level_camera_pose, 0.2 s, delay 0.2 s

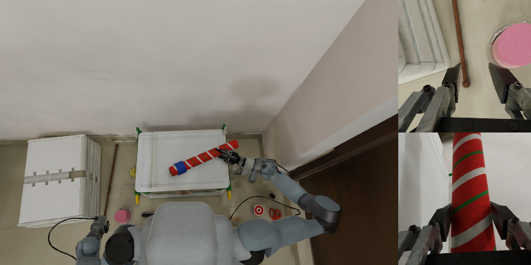R 112 1164 354, -93 -4 36, 10 -98 18, 50. L -536 1426 10, -15 90 41, 96 24 -17, 37. Camera 1568, 1 93 37, 100 -2 0
R528791338407496536510402518050 L366857253485590541596524483037

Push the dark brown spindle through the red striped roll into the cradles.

R528791339407496536511402518009 L362867249476592531595528490036
